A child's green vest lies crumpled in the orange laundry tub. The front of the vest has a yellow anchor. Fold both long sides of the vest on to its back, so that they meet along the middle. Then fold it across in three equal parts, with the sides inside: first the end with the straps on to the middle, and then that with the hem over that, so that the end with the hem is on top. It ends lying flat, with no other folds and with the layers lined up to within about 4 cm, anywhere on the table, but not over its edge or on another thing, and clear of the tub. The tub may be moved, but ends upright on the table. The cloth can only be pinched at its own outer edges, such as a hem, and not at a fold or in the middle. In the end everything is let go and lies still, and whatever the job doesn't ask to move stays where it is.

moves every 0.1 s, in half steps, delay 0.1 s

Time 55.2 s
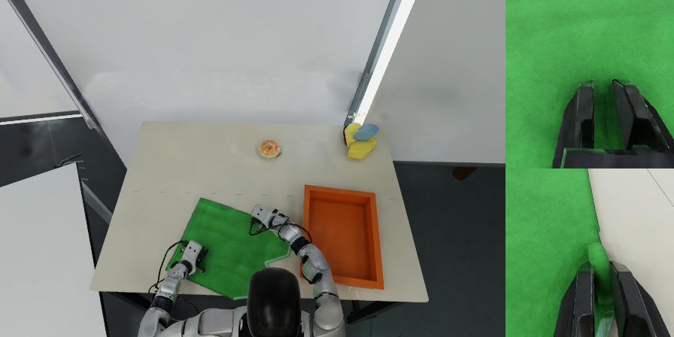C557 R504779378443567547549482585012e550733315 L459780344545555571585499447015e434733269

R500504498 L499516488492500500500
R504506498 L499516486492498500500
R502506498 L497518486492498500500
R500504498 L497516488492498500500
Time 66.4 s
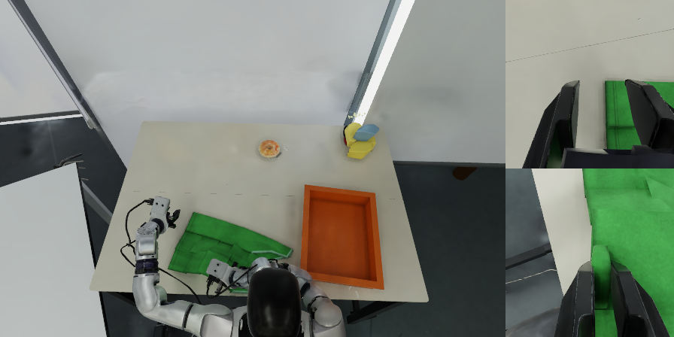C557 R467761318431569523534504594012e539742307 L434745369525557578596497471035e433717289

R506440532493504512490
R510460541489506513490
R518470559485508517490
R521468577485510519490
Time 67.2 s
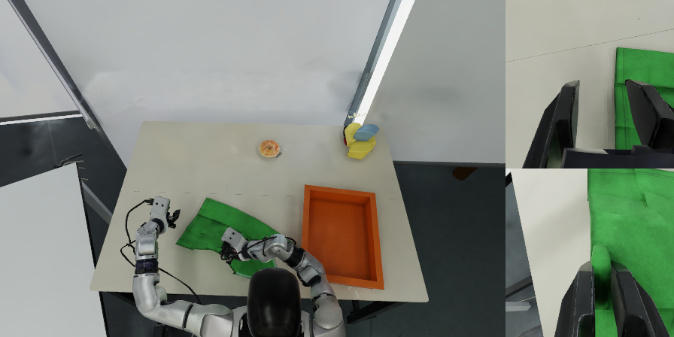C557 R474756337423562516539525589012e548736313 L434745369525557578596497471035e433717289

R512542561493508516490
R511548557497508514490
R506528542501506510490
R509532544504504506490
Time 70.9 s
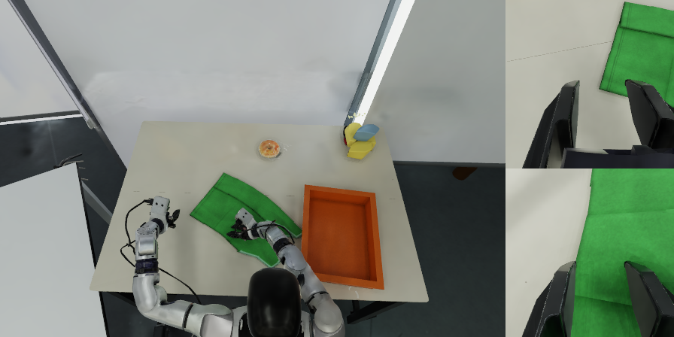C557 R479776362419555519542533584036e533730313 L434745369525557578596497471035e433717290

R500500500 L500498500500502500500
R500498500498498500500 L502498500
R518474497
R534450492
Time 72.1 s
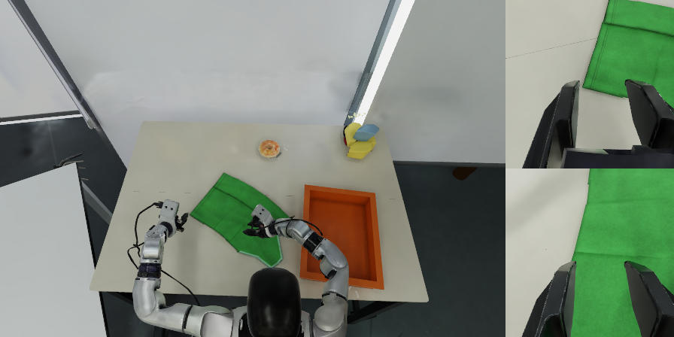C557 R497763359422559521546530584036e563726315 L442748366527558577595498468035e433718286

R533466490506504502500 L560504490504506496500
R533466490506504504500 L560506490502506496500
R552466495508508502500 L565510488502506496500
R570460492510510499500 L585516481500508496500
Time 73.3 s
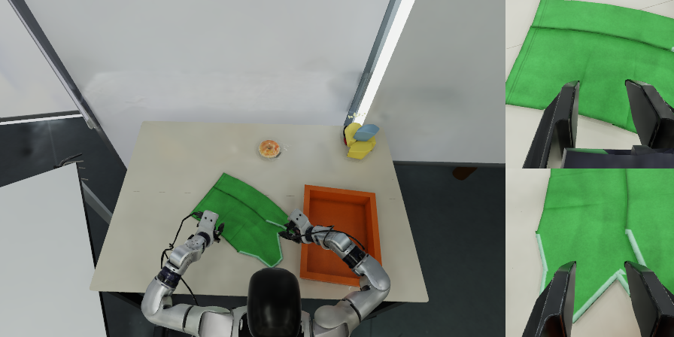C557 R529753354432563538560517578036e588718300 L475754360536555575591498458035e435728288

R542468500510506501500 L559518482498508498500
R542466500510506501500 L557518483498506500500
R556466499512508499500 L567518482498506500500
R576462500514512495500e521478447 L587522475498510498500
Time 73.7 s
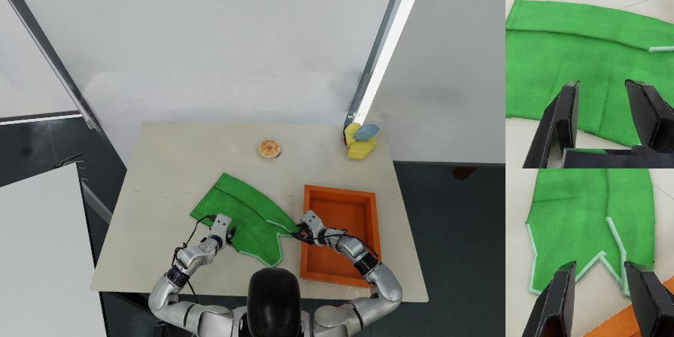C557 R540749353436563543564513576036e592714293 L486756358538555575589498455035e438733292

R546468501512506499500e512490467 L559518480498508500500
R548466503512506497500 L559520480498508500500
R562462502514510495500 L567520480498508500500
R580462501516512495500 L587520477500512498500
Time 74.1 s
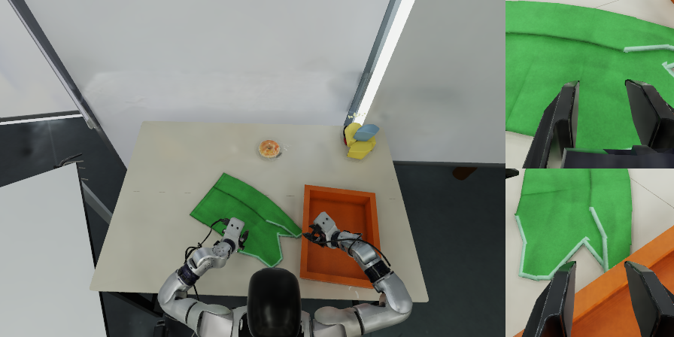C557 R550746351439563548568509573036e595710285 L497759355541555573588498452035e442738296

R550468503512508497500 L557516481500508500500
R543468508512506499500 L557516481500508502500
R546470505512506497500 L569516480500508500500
R562468504512510495500 L589518477500512498500
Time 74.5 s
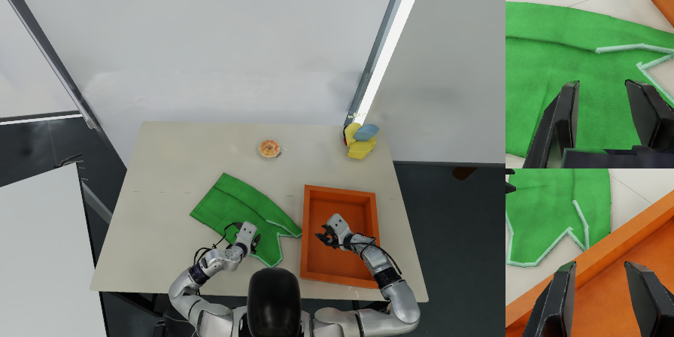C557 R560743350443563553571505571036e595705279 L508761352544554571586497449035e449743299

R542474506510506497500 L555516485500506502500
R520480507508504500500 L555516485500506502500
R508486508506502502500 L563514482500508500500
R508488506 L571514480500510498500
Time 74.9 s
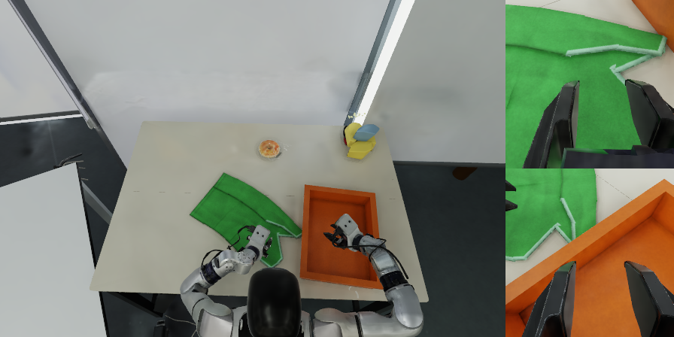C557 R565741350445562556572501569036e595702277 L518764350546555570584497446035e456747302

R506490506 L557512485502508500500
R508492506 L539508488
R506490506 L537504488
R504492506 L537502488
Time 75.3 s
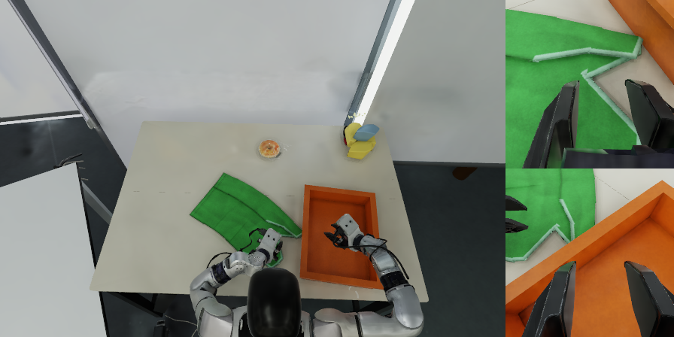C557 R566740350445561557573501569036e595702276 L525767348548555568583498444035e462749304

R502496504 L539502486502506498500
L533500488502506500500
L529500488502506500500
L531498488500506498500
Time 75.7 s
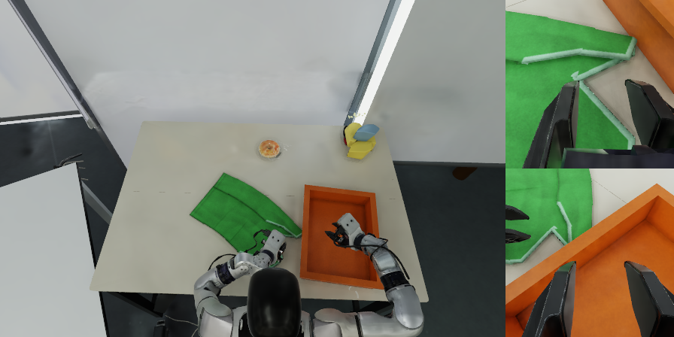C557 R566739350446560558573500568036e595702276 L529768347548555569582498443035e465750304

L529500486500506498500
L531498486502506498500
L525498488502506498500
L521496491502506498500
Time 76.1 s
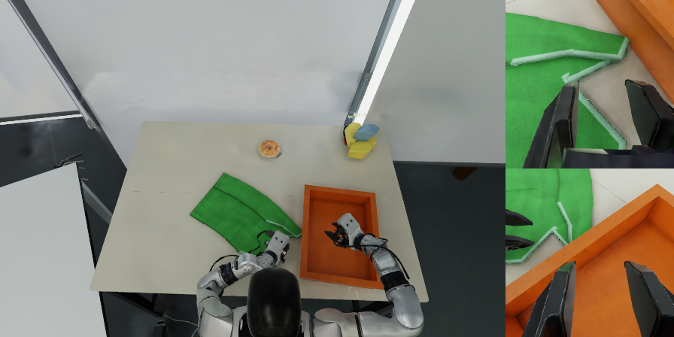C557 R566739351445560558573500568036e595702276 L532768347548555568582498443035e467750305

L517494491502506498500
L517492489502506498500
L517492489500506496500
L517492489500506496500
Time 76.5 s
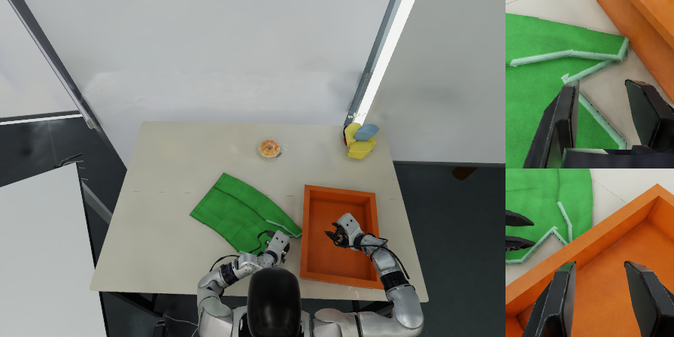C557 R566739350445560558573500568036e595702276 L532768347548555568582499443035e468750305

L514494491
L508498494
L504498496
hold
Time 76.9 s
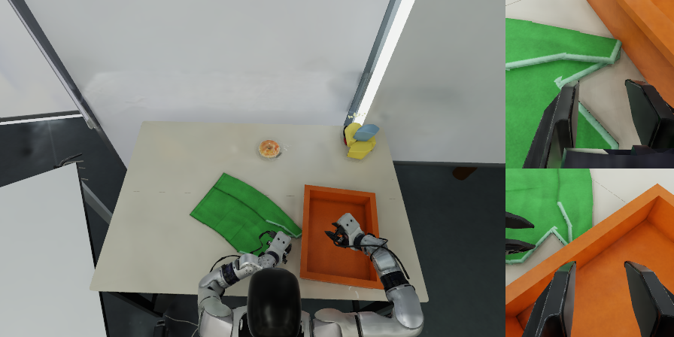C557 R566740350445560558573500568036e595702276 L534768346550554567581498441035e468751305

hold
hold
hold
R478504505498502498478 L473496514498496502479
R459508510498502498478 L447490525498494502479
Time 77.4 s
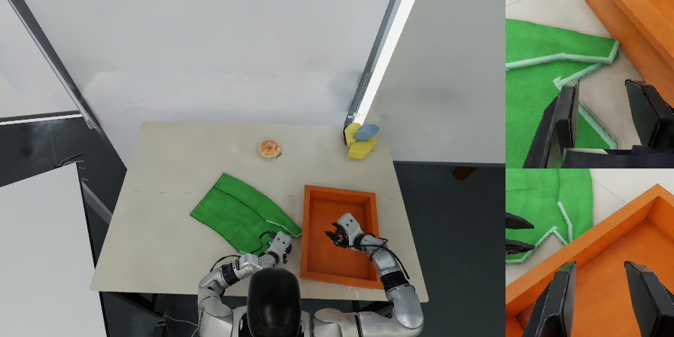C557 R566740351446560558573500568031e595702277 L533768346551554567581498441031e468750305

R456510509498502498488 L447488525498494502489
R454512509 L446484527496494500500
R447512511498504498500 L438486530494492500500
R437512514 L426484536494490502500
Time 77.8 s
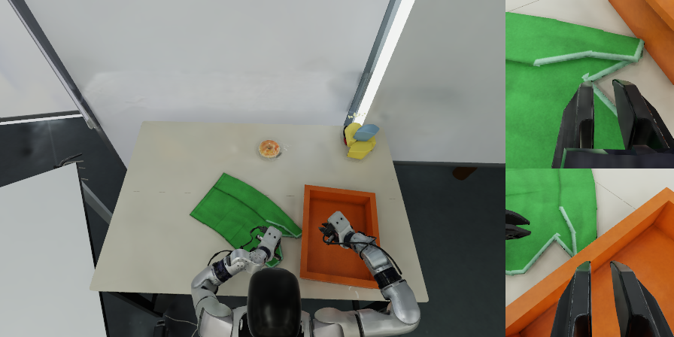C557 R558741353447561559574500567015e595706281 L524766350547556568583498444015e462748305

R439516512496504496500 L428484536496490502500
R441518512494504496500 L426488538496490500500
R440524510494504494500 L422490541496490500500
R442528509494504494500 L420494541494488500500
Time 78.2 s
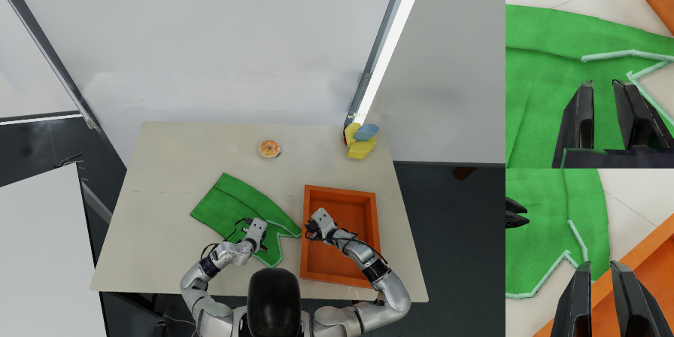C557 R547743356449562559576500565015e594712289 L511763357543558569586498448015e454743305

R444532509494504494500 L418500539494488502500
R447532511494504494500 L418502541496486500500
R449534513496506494500 L416504543498486500500
R451536513496506494500 L415506545498486502500
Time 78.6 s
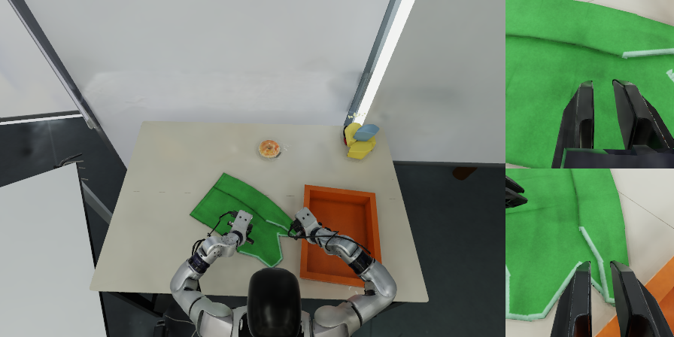C557 R536749359451565558577500564015e589717298 L499764362539561569588497453015e448739303

R449536513496506494500 L413506545500484502500
R451536513496506494500 L413510545500484502500
R453538513496508494500 L413508547500484500500
R453540513496508494500e452538529 L411512547500484502500
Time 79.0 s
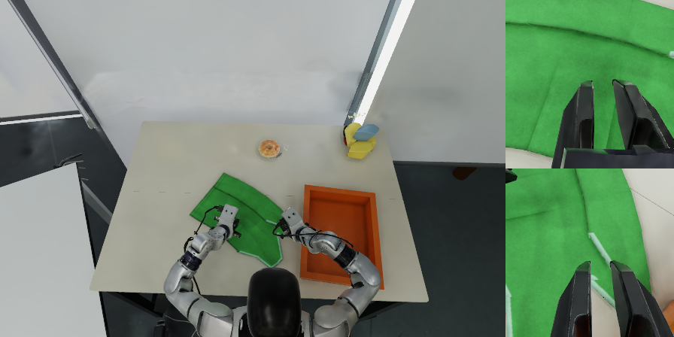C557 R527756361456568558580500560015e582723305 L486766369534563570591496459015e445736302

R469522510e467526518 L436506534502488502500
R473522512500504496500 L436506532502488504500
R469526516502506494500 L426506536502488502500
R453536515500504496500 L410510543500484504500
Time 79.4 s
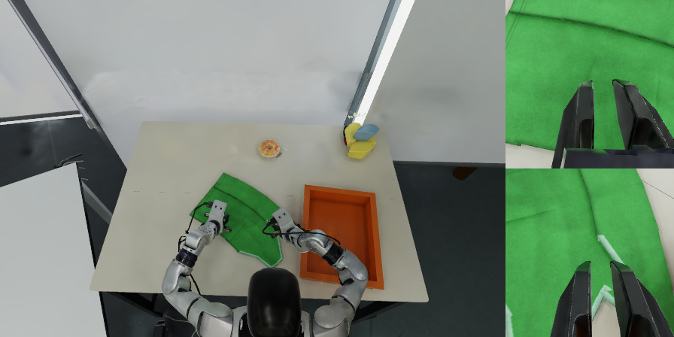C557 R521762363459571557582501557015e575728309 L476768374531563571593495464015e444734302

R457538517500506494500 L406512544500484504500
R459540516500506494500 L406514544502484504500
R459540516500504494500 L406518542500484504500
R473546514 L424538533500488504500
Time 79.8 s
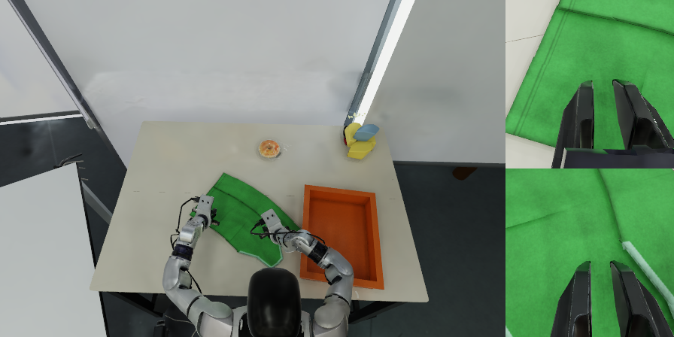C557 R513770364463574556584502554015e567732312 L463771382526564573595496470015e446732305

R484552509 L441560520500490504500
R490538505 L457554511502492504500
R490530501506498500500 L468534506502494506500
R488524501506496500500 L474528502502496506500
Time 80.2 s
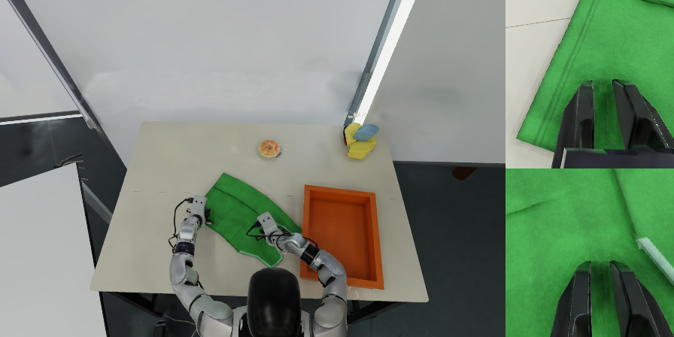C557 R512779366466575557586500551015e562735311 L457780385523564574596495474015e450734308

R488518497 L482524499
R493520490500494496500 L484524495496498504500
R488518471496488494500 L472524462492494504500
R479518455496480494500 L462522432492490504500
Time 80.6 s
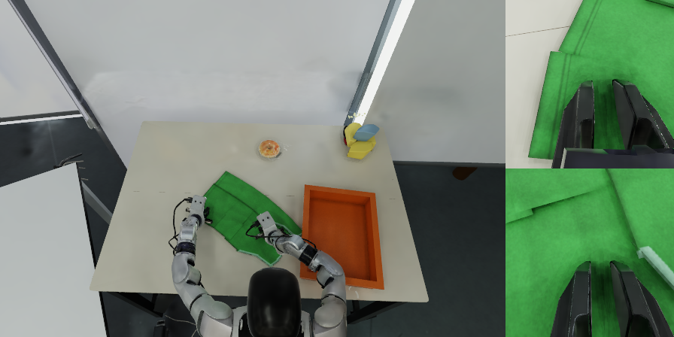C557 R510780368464571560586500551015e562737311 L456780387523560577596497474015e450735308

R479518453496480494500 L470520434490490503500
R475516447496478494500 L464522428488486503500
R473518442496476494500 L455522420488484503500
R475516443496476494500 L457518422490486503500
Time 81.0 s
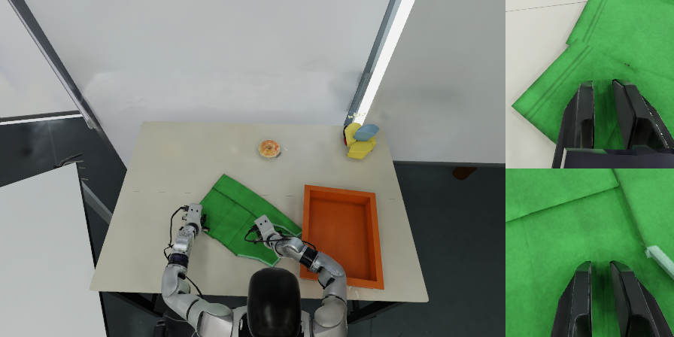C557 R507779363460571558582500557015e562737310 L453780378520559578597497478015e443736298

R473516444496474494500 L457520420488488503500
R472516440496474494500 L455520415488486503500
R475516443496476494500 L459520422488488503500
R475516441496476494500 L459520422490486503500
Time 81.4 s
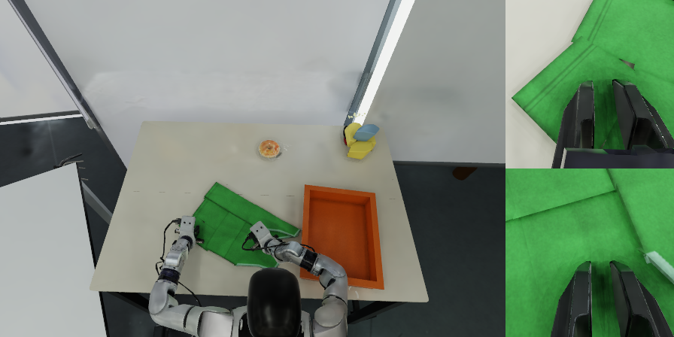C557 R503779357454571553575500566015e563738310 L447780366515559579599497484015e437735286

R474518439496474494500 L455520417490486503500e482486433
R477516441496474494500 L457516424490488503500
R477516441496474494500 L457518422488488503500
R474516437496474494500e496514492 L453518415488486505500
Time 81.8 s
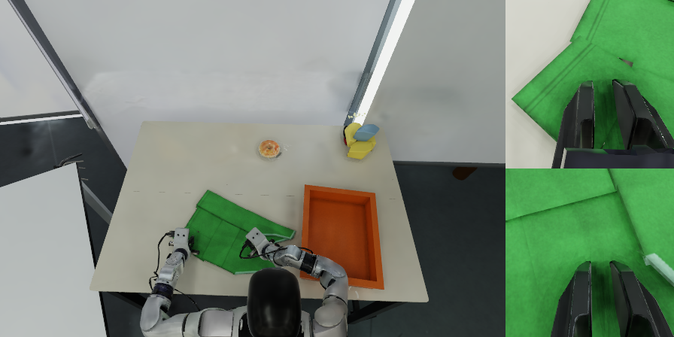C557 R499779351449571548568499573015e563738309 L443780355512559580599496489015e434732276

R477516443496476494500e496514492 L455516422490486505500
R479516443496476494500 L455516422490486505500
R479516441496474494500 L453516417490486505500
R483516447496478494500 L460514430490488505500
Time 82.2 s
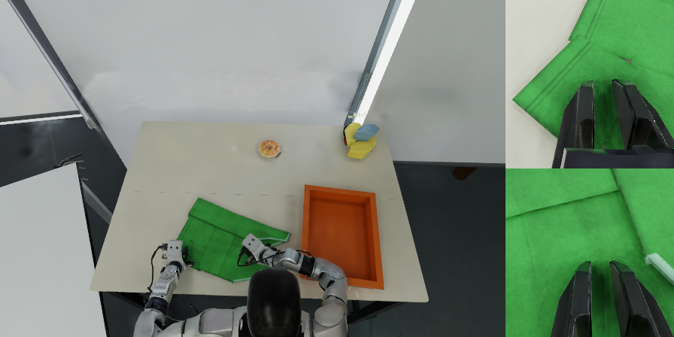C557 R495779345444571543560499580015e563739309 L438780344507559581600495495015e433728267

R490516459496484494500 L471514458490494505500
R496514470496490494500 L479514477490496505500
R498490474496492494500 L483478483490496505500
R499468476496492494500 L483442485488496505500
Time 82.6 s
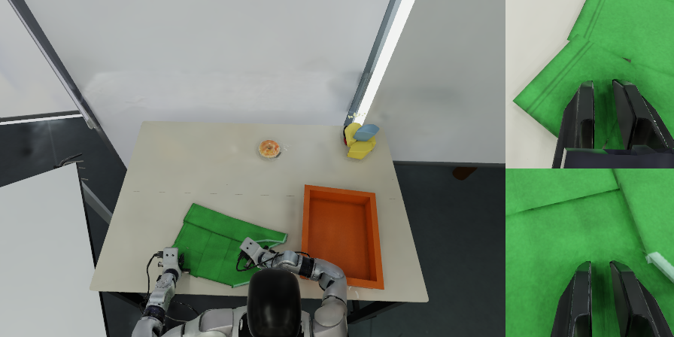C557 R493779342442571540556499583015e563739309 L435780339504560580600496498015e432725263

R490458465496488498522 L501442520484502505500
R476452461500486504522 L518452565486508503500
R471456456502484504512 L520478575480510503500e495484590
R478470467502486502500 L498508532480502503500e499496554
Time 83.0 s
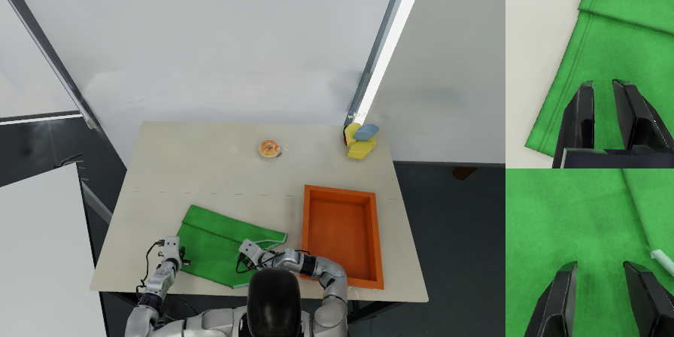C557 R493775338443574536553500585035e563737310 L439770345508565575600497492015e431717269

R474478459502484504500 L493524522474500506500
R467482448502480506500 L500520536472504508500
R462484440502478504500 L506508560473508510500
R471492450500482502500 L491528521471502510500
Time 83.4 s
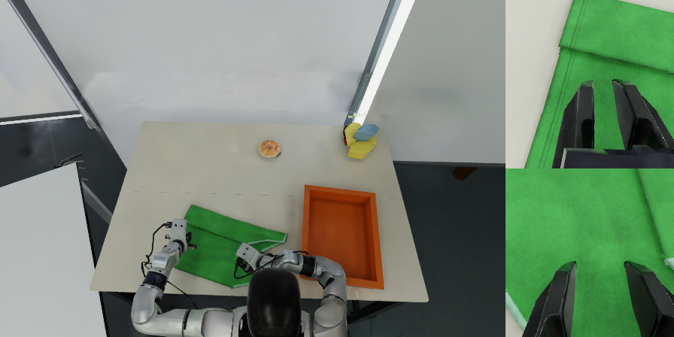C557 R490771333440573533547499588036e562737311 L445768357513571570599496486015e432719283

R473494450502482502500 L481532517469500512500
R471490446502480504500 L488518535473502510500
R473490446502480504500 L495504552479504509500
R475492449502482504500 L480516531477500511500
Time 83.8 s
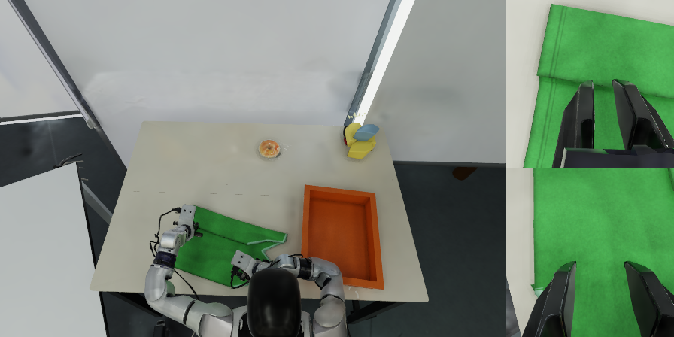C557 R485770326436572528540499592036e559738311 L449769366516580558598495480015e437722297

R479494455500486502500 L475516521481498511500
R482496461500486502500 L477510521484498509500
R484496465500488502500 L479504519488498507500
R486496469502488502500 L479502515490496507500
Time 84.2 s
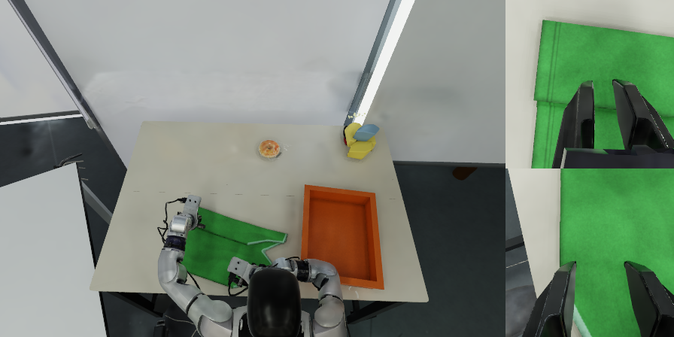C557 R483770321434571525535500594036e557739311 L451771371515585550597496476015e445721308

R488494471502490502500 L479502511492496506500
R490496475500490502500 L483500513494496504500
R488494475500490502500 L483500513496498504500
R488496473500490502500 L483498513496498504500
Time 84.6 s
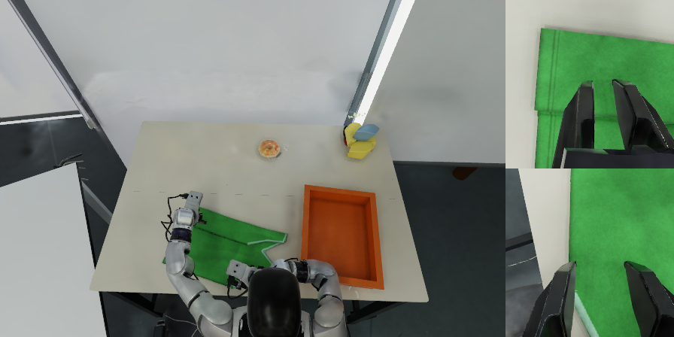C557 R481769319433571524533499595036e556739311 L451771374515588545597496475015e450719313

R488496475500490502500 L481498513496498506500
R491496477500492502500 L480496507498496506500
R493496480500492500500 L474496502500494506500
R493496482502494500500 L480496499500496504500
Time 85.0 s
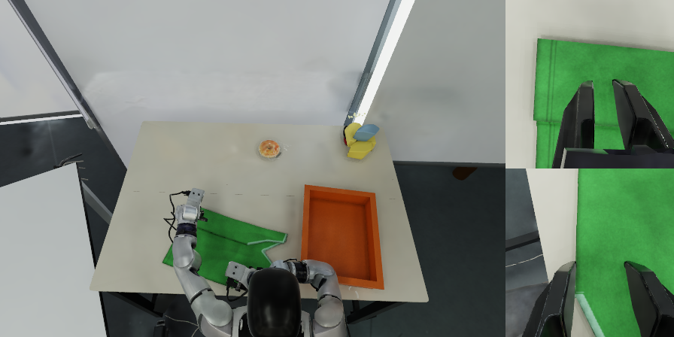C557 R481769317433570522531499595036e556739311 L452772376516589543596496474015e454718316

R495496482500494500500e494506496 L480496499
R495496484500494502500 L480496499500496504500
R497496488 L484494501
R498496496 L488496501
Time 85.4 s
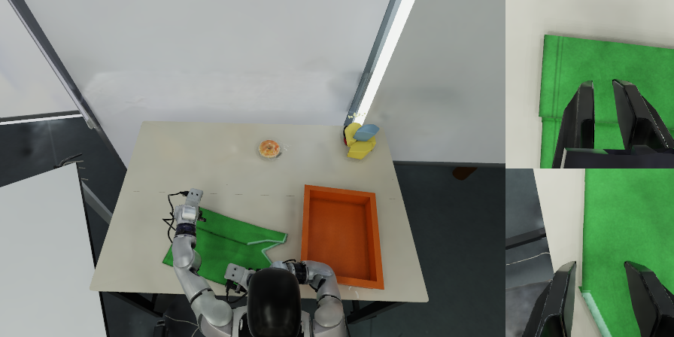C557 R480769316432571521529500596036e555740310 L451772376514589543597496475015e454718316

L492496500
L494498500
L496498500
hold
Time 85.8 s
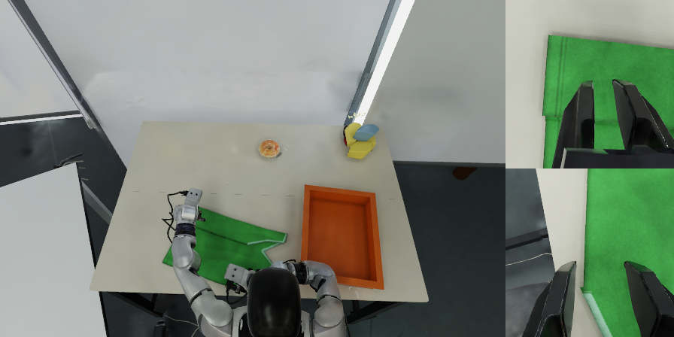C557 R480769315432570521528499596036e555740310 L450771376514589544597497475015e454718316

hold
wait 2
L498516502
L498532506
R482518499 L496538506
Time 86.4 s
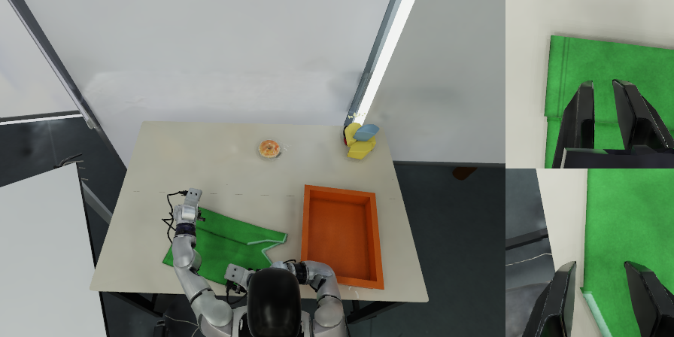C557 R480769315432570521528499596036e555740310 L450772376513589544597498476015e455718317

R468532500500502500500 L494538502
R464540502 L492532500
R478532505 L494524498
R484528505 L494518500
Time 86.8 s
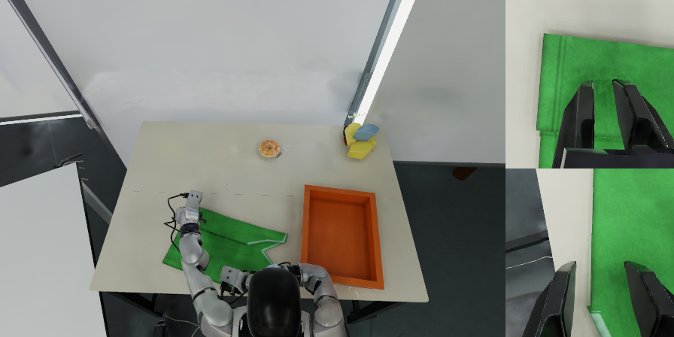C557 R475773315432570521529500596036e551742309 L449778377513589544597497476015e460721319

R484526501 L498516500
R484524499500502500500 L500516500
R488520501 L500518500
R492514500 L502518498
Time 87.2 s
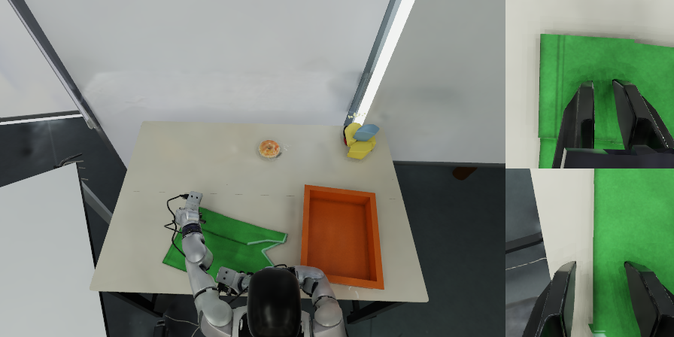C557 R472777315432570522530499595036e549743308 L449779378513588545597498476015e462722320

R494514498 L502518496
R496516498 L502518494
R498518498 L502520492494500500500
R498516498 L502520492494500500500
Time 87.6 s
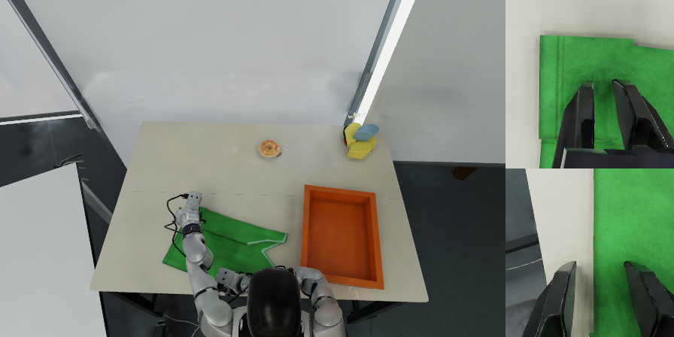C557 R472779316432570522530499595036e548744307 L449780378513588547597498476015e463722320

R500514496500500498464 L504518492494500500500
R502512494500498496464 L502518492494500500500
R503512488498498496479 L502518492494502500500
R506514494498498494490 L504518492492502500500
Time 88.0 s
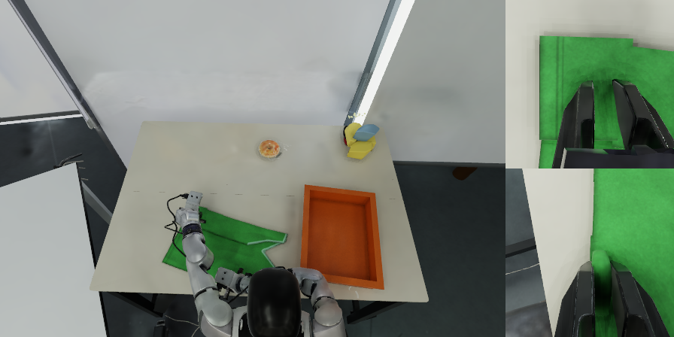C557 R471779316431568523531499595012e548744307 L449780378513587547597498477015e463722320

R506512494498498494490 L504518492492502500500
R506512496500498494490 L501518490492500500500
R508512496 L503518490492500498500
R506510496 L501518490492500498500
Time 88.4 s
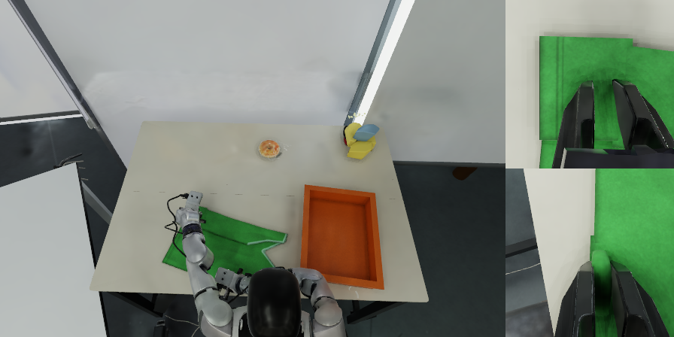C557 R470779316431568523531499595012e548744307 L449780378513587547597499476015e463722320

R506510498 L503518490492500498500
R506508498 L501518490492500500500
R506508500 L501518490492500500500
R506508500 L503518490492500500500
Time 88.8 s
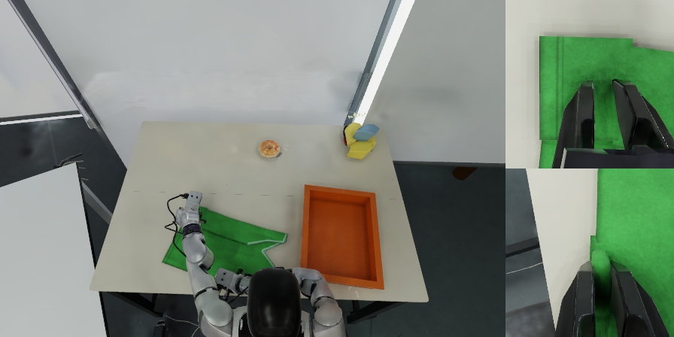C557 R470779316431568523530499595012e547744307 L449780379513587547597499476015e463722320

R506508500 L503518490492500498500
R506508500 L501518490492500498500
R506508500 L503518490492502498500
R506508500 L501518490492502500500
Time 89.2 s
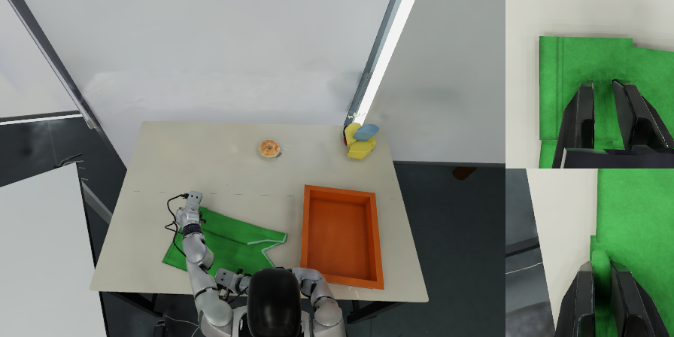C557 R470779316431568523530499595012e547744307 L449780379513587547597499477015e463722320

R506508500 L501518490492502500500
R506508500 L501518490492500500500
R506508500 L501518490492500498500
R508478508498500498490 L503518488494500500500
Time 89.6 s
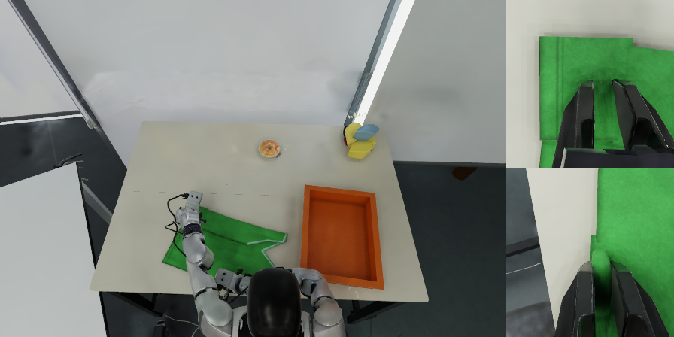C557 R470779316431568523530499595012e548744307 L449780379513587547597499476015e463722320

R511450513496500498490 L503518488494500500500
R505440512 L503518488494500500500
R495420520495504510490 L503518488494500500500
R493410522495502512490 L503518488494500500500
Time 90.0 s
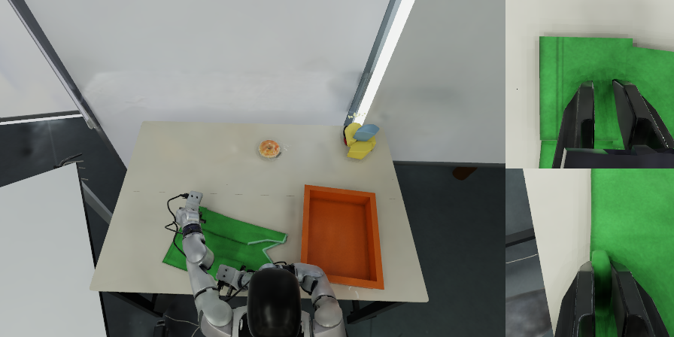C557 R474776317435573520529500596012e548741310 L449780379513587547597499476015e463722320

R496402526495502510490 L503518488494500500500
R498404534493502510490 L503518488494500500500
R500408540491502513490 L503518488494500500500
R503412546489502513490 L503518488494500500500
